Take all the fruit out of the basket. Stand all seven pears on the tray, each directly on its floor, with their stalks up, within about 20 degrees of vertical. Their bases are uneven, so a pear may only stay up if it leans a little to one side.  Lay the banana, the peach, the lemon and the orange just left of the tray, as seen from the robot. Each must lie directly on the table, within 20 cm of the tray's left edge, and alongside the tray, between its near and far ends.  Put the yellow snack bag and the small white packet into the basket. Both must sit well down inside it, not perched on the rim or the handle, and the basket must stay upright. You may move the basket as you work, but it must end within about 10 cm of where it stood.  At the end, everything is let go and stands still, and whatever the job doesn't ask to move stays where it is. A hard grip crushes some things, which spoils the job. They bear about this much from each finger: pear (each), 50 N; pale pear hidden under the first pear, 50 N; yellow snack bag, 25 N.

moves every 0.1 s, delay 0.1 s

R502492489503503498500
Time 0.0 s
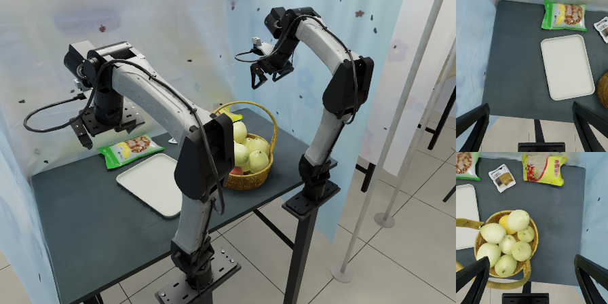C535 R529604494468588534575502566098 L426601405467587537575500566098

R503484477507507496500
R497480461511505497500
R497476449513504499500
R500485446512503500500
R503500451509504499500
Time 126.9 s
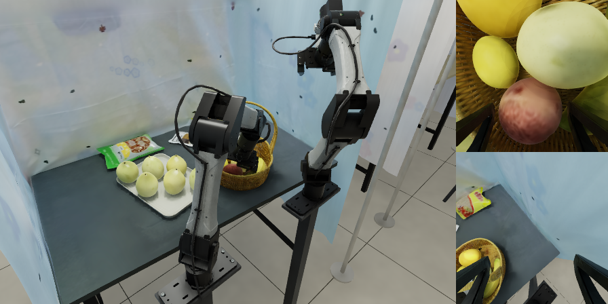C535 R570593488502576566600500496097 L503669458473592529595530491086

L495516495
L496515494497500502500
L496515494497500502500
L496515494497500501500
L496514494497501501500
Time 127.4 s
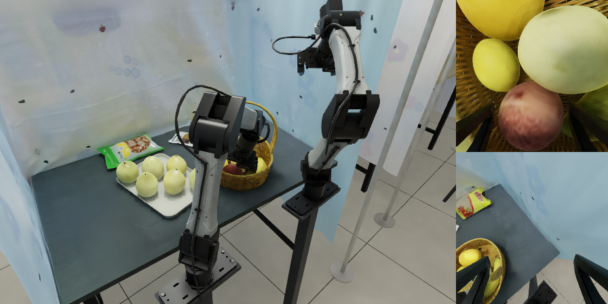C535 R570593488502576566600500496097 L502670459473592530595530492086

L497513493496501501500
L498510493496501501500
L500504495
L501503495
L501503495
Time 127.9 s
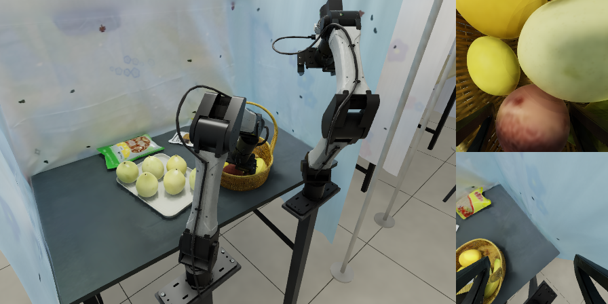C535 R570593488502576566600500496097 L501672459472592529594532491086

L501503495
L500503495
L500503495
L500503495
L500501498499500500493
L500499501500500500493
L500495500500500500486
L500491499500499501486
L501486497500499501488
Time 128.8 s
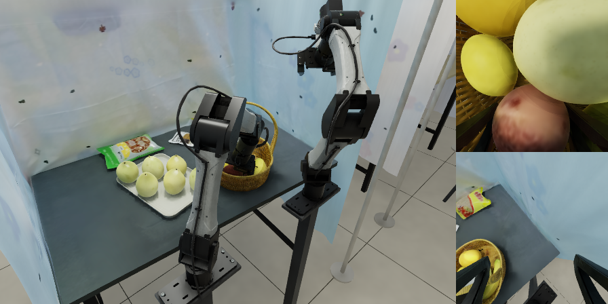C535 R570593488502576566600500496097 L501673458472592528594532490074

L502481496500499501490
L502475495500498501491
L504469494501498501493
L506464497503498500493
L508460503506498498490
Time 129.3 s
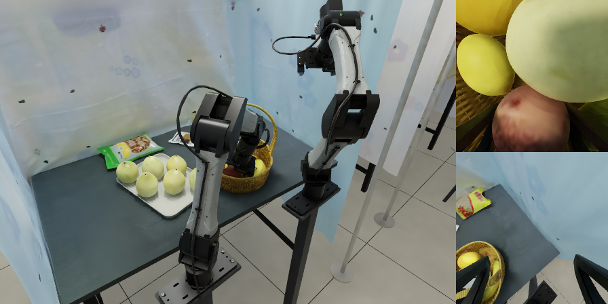C535 R570593488502576566600500496097 L501673455471593523594533487072

L508461507508498498490
L507462510510498497490
L507463513511498497490
L507463514512498497490
L507464514512498497490
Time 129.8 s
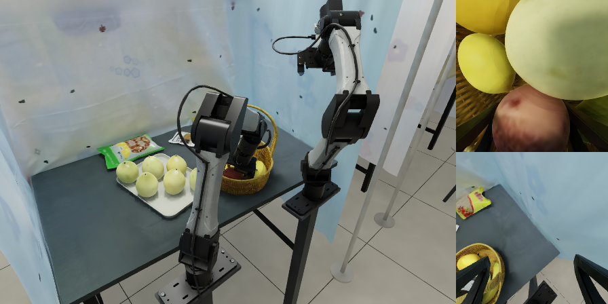C535 R570593488502576566600500496097 L502672453469593520593534486072

L507464515512498497490
L507467515511498497490
L504477514509498497490
L500490509505498499490
L498498505
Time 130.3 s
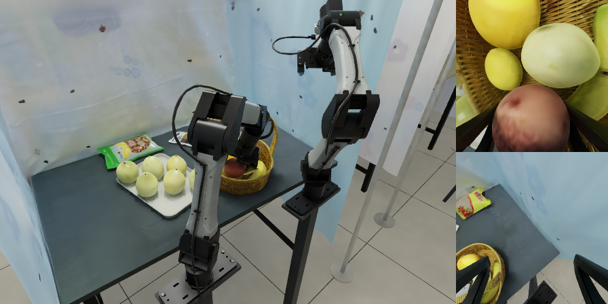C535 R570593488502576566600500496097 L504663455472592527594531489072

L498500505
L499500505
L499500504
L500500503
L500501503
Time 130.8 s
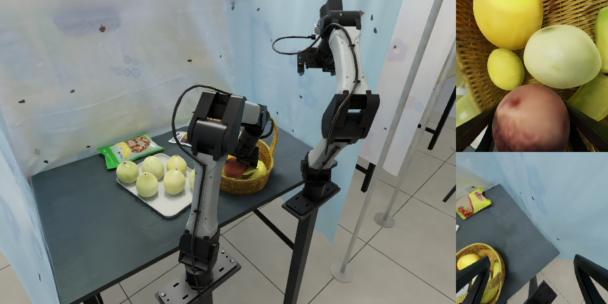C535 R570593488502576565600500496097 L504663455472592528594532490072

L501501502
L501501502
L501501502
hold
hold
hold
L501502500
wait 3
L499498498501500500490
L499494495502499501490
L501491494503499501490
L503487493505498501490
L504483489505499500490
L503481486505499500490
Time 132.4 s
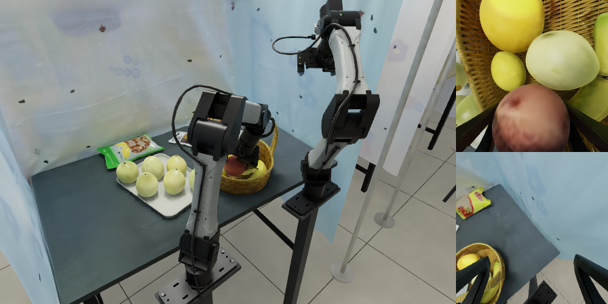C535 R570593488502576565600500496097 L504661456471591530594533492072

L499478479505498501490
L497478473505497501490
L494472462505497502490
L490467454506496502490
L484459444508496501490
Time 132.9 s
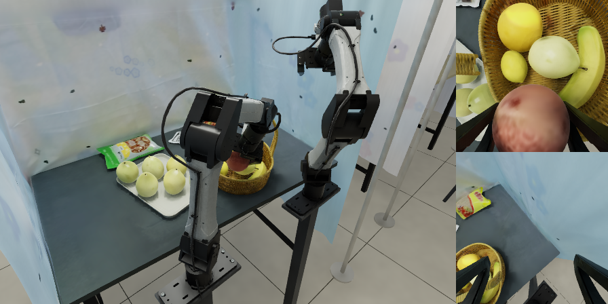C535 R570593488502576565600500496097 L507652451472587540595532497072

L478456436509495501490
L468462434507494498490
L460470436506492495490
L446490446501488494490
L436505456496485494490
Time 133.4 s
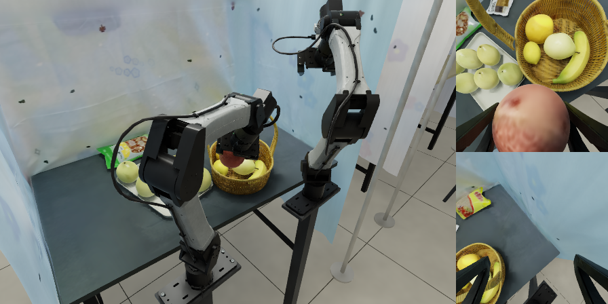C535 R570593488502576565600500496097 L499632431476581554597524506072

L429521467491482494490
L432531472488483493490
L438536475487486492490
L443536479489488491490
L445534483492489491490
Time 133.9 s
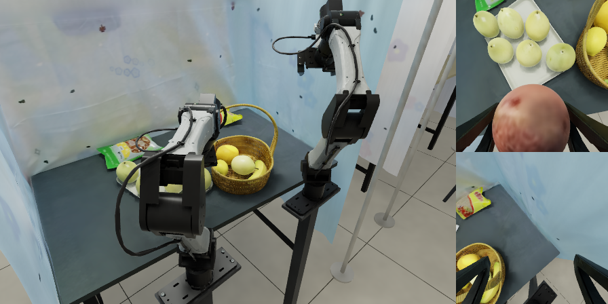C535 R570593488502576565600500496097 L467637420466586539591519538072

L445534486494489491490
L444538488495490491490
L444542489496490491490
L451547489498492493490
L457549490500493494490
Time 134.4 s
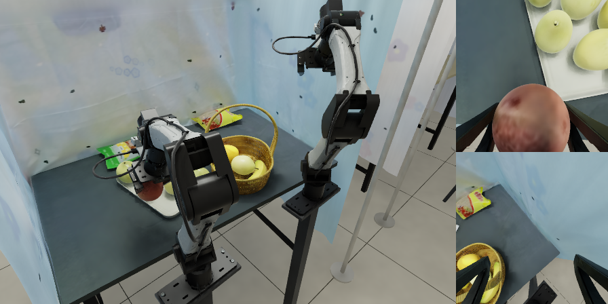C535 R570593488502576565600500496097 L439650412464591520578517561072

L478550495501498495490
L492548499501501495490
L504540503502504496490
L507534503502504496490
L507527503502504497490
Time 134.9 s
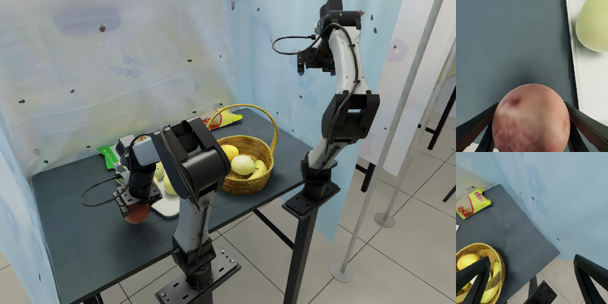C535 R570593488502576565600500496097 L430667407467593514573516566072

L508524502501504496490
L509521500501503496490
L511520498500503495490
L511516497500503495490
L511513498500503495490
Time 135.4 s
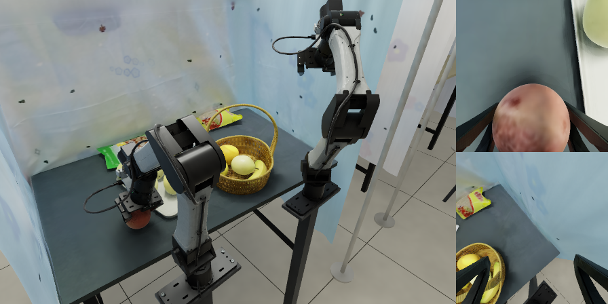C535 R570593488502576565600500496097 L430672408467593514574516566072

L511511498500503495490
L511511497500503495490
L512511497500503495490
L512512497500503495490
L510509497499502496490
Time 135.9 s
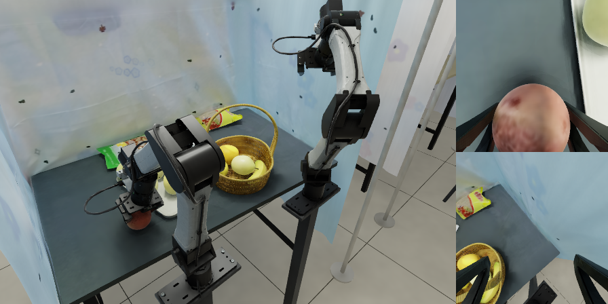C535 R570593488502576565600500496097 L431673408468594515574515565072

L506505499500502497490
L503502500
L502501500
hold
hold
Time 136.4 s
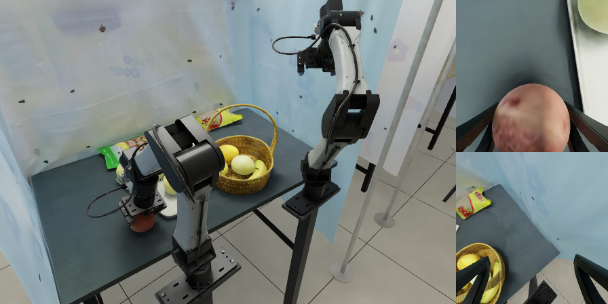C535 R570593488502576565600500496097 L433675407471595515576513564072

hold
L500500499500499500526
L500500499500499500526
L500500499500499500517
hold
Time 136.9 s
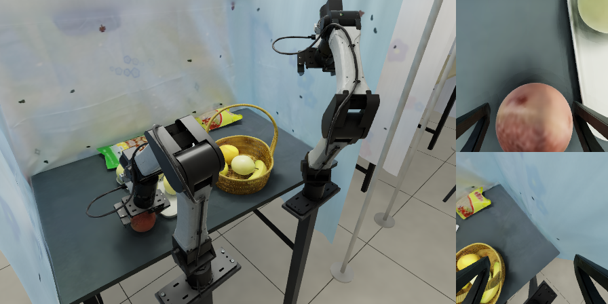C535 R570593488502576565600500496097 L433675407471595515576513564096

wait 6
R491513504495496500493 L503495497498500499500
R482527509490491500493 L506490494497500498500
R469545515482485499486 L509484492497500498500
R461555520478482499486 L509477493497499498500
R456562523476481498486 L509467493497499498500
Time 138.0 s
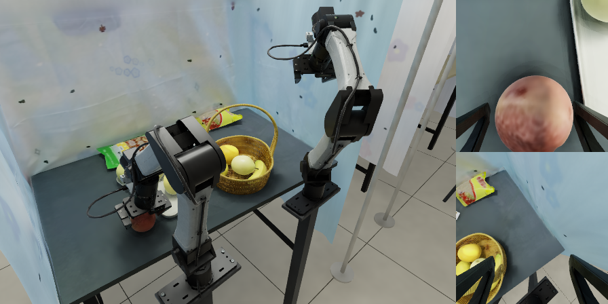C535 R564602489496583555600500507083 L434675405473595513576513563097

R455564521477481498486 L511461492496499498500
R453563517478482498486 L514449492499500498500
R452559512480482499486 L517440492500501498500
R455556505481483499486 L515429493506500500500
R460554498481484499487 L514424495511500501500
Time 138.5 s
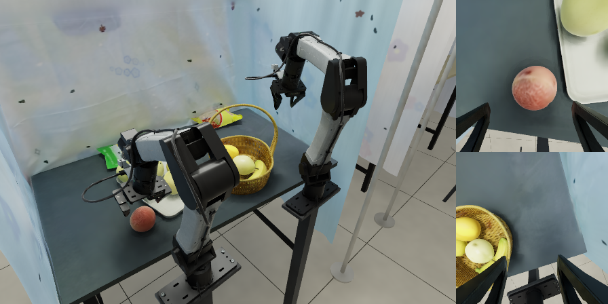C535 R547630497492598520595502531056 L436657405472595515576512564097

R468543489485486499493 L513424493514499502500
R474534484488487500500 L511426493515499502500
R481524481491489500500 L509438492513498502500
R486518481492491500500 L508449492511499502500
R490514482493492499500 L508461494508500501500
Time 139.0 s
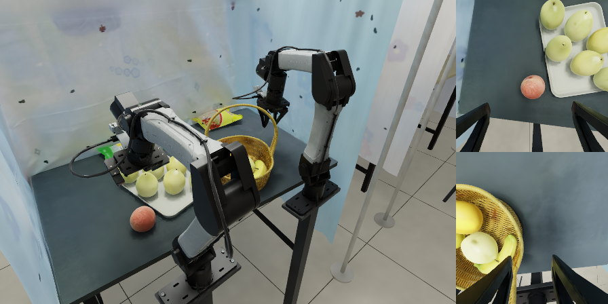C535 R537645495492600503590506543046 L437629405464588533574505567097

R492512483493493499500 L505465495507499502500
R494509486494495499500 L505475497505500501500
R496506489494496499500 L505483497504500501500
R497505490495497500500 L505489497503500500500
R498504490495497500500 L504489498
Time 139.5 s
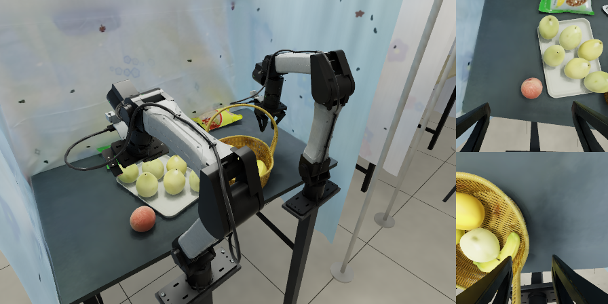C535 R535648492493600500588506546046 L438622404463585537573502568097

R498504490495497500500 L503489499503500501500
R498503491496497500500 L503489499503500501500
R499503491496497499500 L502490499503500501500
R500503492496498499500 L501493499
R501502494497499499500 L500497500
